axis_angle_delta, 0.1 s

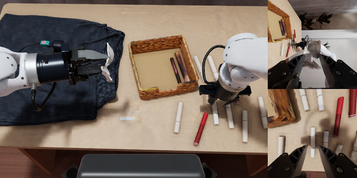R 401 -242 42, 1 0 -100, -1 -100 0, 28. L 394 76 273, 14 -99 -9, 1 -8 100, 39. Camera 8 3 851, 48 1 -88, 0 -100 -1

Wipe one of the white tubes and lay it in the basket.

right position: -0.1 0.0 -0.6; rotation: -0.64 -0.21 0.74 0.1; gripper: 2.8
left position: 0.0 0.0 0.0; rotation: 0.42 0.74 -0.52 0.1; gripper: 0.0
